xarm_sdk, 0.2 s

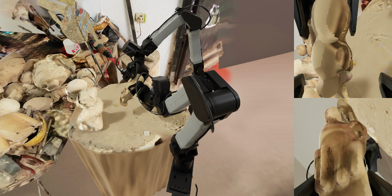R 280 10 155, -23 94 -27, -49 -35 -80, 58. L 258 74 125, 80 -52 -31, -51 -29 -81, 97. Camera 14 753 662, 22 -76 -61, -96 -28 1
right.set_servo_cartesian([280.3, 10.0, 155.3, -108.7, 32.8, 3.3])
right.set_gripper_position(501)
left.set_servo_cartesian([258.2, 74.2, 125.5, -110.8, -29.7, -112.6])
left.set_gripper_position(841)

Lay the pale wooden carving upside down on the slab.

right.set_servo_cartesian([280.4, 10.0, 155.4, -108.7, 32.8, 3.3])
right.set_gripper_position(152)
left.set_servo_cartesian([276.6, 61.3, 138.8, -107.4, -32.5, -114.4])
left.set_gripper_position(846)
